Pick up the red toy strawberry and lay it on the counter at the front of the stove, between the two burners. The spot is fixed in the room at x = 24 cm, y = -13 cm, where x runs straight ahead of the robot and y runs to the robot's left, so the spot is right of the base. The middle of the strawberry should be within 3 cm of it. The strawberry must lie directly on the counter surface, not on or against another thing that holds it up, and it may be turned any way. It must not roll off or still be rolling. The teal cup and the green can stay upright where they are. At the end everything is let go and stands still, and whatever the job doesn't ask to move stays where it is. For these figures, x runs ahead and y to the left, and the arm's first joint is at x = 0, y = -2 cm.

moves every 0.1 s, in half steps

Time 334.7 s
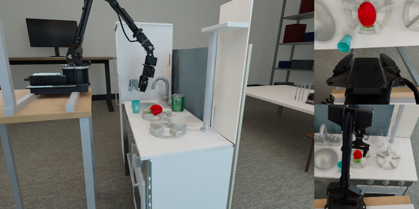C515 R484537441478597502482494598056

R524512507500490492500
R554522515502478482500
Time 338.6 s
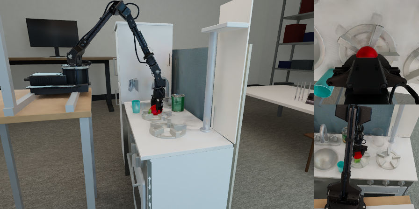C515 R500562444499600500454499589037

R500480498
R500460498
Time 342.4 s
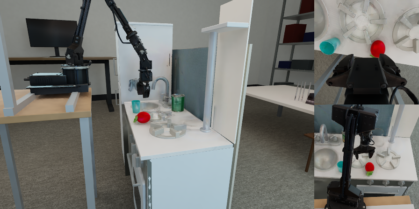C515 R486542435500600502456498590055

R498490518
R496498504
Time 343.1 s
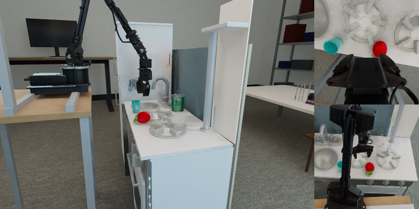C515 R486541436500600502455498589055

hold
hold
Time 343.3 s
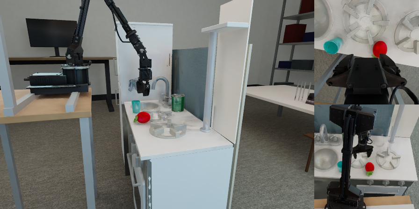C515 R486541436500600502455498589055

hold
hold
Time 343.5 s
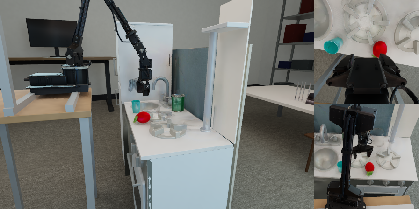C515 R486541436500600502455498589055

hold
hold
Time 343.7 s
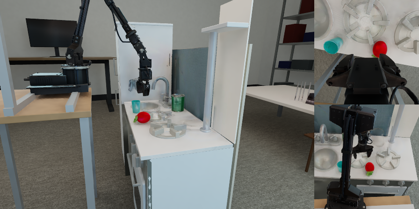C515 R486541436500600502455498589055

hold
hold
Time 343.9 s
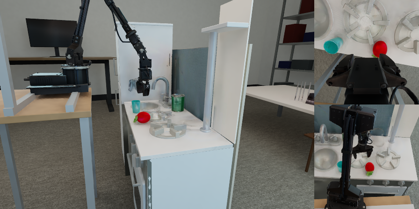C515 R486541436500600502455498589055

hold
hold
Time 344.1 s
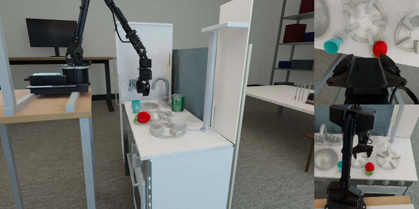C515 R485541436500600502455498589055

done
